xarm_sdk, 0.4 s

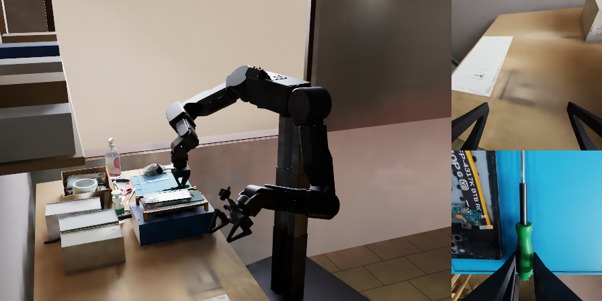R 427 -223 26, -3 -1 -100, -24 -97 2, 20. L 583 337 113, 85 11 -51, 3 -99 -17, 99. Base. Camera 1261 1417 853, -51 -79 -34, -84 54 0
right.set_servo_cartesian([426.6, -223.3, 26.3, 179.1, 1.6, -14.1])
right.set_gripper_position(169)
left.set_servo_cartesian([582.5, 337.2, 113.0, -161.9, -57.5, -13.7])
left.set_gripper_position(840)
base.move(0.0, 0.0, 0.0)

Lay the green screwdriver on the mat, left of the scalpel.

right.set_servo_cartesian([430.2, -223.4, 26.3, 179.3, 1.1, -14.3])
right.set_gripper_position(46)
left.set_servo_cartesian([582.6, 337.1, 112.8, -162.0, -57.4, -13.6])
